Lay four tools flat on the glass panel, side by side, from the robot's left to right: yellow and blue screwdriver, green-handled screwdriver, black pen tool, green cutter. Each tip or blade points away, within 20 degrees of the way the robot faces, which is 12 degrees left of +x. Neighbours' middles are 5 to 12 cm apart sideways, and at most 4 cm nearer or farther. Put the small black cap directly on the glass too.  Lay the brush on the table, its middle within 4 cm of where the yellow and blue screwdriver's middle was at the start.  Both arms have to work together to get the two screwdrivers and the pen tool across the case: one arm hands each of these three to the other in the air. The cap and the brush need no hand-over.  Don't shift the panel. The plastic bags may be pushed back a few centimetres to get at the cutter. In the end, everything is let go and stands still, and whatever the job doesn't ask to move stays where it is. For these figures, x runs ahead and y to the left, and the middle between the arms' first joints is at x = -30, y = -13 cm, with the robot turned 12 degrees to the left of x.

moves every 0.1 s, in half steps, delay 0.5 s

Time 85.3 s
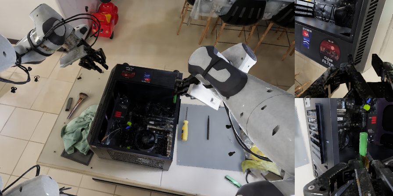C558 R528680366447585509417447515011e557577251 L444681402552585491415552491037e394585295

R540530475498500486490 L459530527497492514505
R534534478498500486490 L461532527499492513500
R533536480498502486490 L459532527499492513500
R529540482497502488490 L459534525499492513500
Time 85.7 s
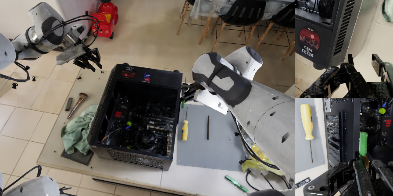C558 R536684361455589507412454516011e558576247 L435686407545589492411543485037e393588299

R527542482497500488490 L461534527499492513500
R527546487498500486490 L461532527502492514500
R523546488498500486490 L459532525502492514500
R519548488498500486490 L459532525499492513500
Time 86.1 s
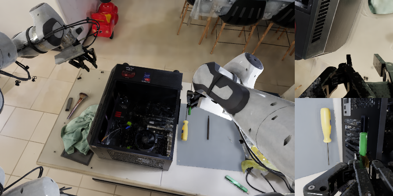C558 R544690356464593506408463516011e558576246 L426693412536593493408534479042e391591304

R520548490497500486490 L459534527499492513500
R518548491498500486490 L459534527501492513500
R518548491498500486490 L461532527502492514500
R517548489498500486490 L459532525502492514505
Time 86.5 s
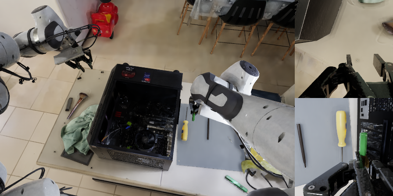C558 R550699353472596505406472517011e558576248 L417700417528596495407526474042e391595308

R518548491497500486490 L459532527501492513505
R519548492499500487490 L459532527501492513505
R518546491499500487490 L461530527501492513500
R512528493499500492490 L479518517501496508500
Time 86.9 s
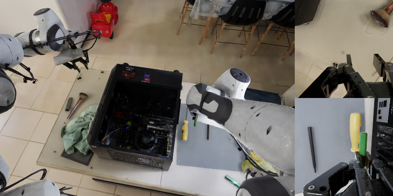C558 R553709351481598503403481518011e557577253 L408707422519598496407517468042e390599312

R509522496500498494490 L482514514501496508500
R510520498500498494490 L477512513501496508500
R510528494499500492490 L478518515501496508500
R507522495500500494490 L484516513502496506500
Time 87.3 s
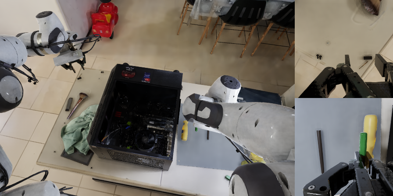C558 R557719349490599501402490518011e557579258 L400714427511599498408509462047e390604317

R506514498500500496490 L485510510502496506500
R507512497500500496490 L489506509
R506512498 L490508508500498504500
R503512497500500496490 L489508509
